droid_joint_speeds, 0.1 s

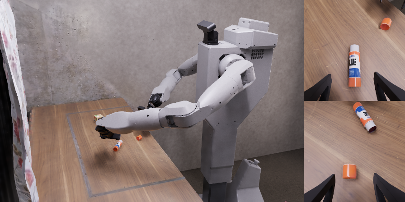R joints -30 -57 63 122 -64 -32 -21, 490 -72 69, 58 51 -64, 66 -75 1, 54. L joints 71 33 -87 -61 38 -8 77, 662 64 98, -31 -69 -65, -91 41 0, 59. Torso joints -252. Base. Camera 758 1629 875, -18 -92 -34, -98 20 0

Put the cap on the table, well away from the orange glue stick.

[0.00, 0.00, 0.00, 0.00, 0.00, 0.00, 0.00, 0.39, -0.03, 0.00, -0.02, 0.00, 0.00, 0.00, 0.00, 0.33, 0.000, 0.000, 0.000, 0.00]
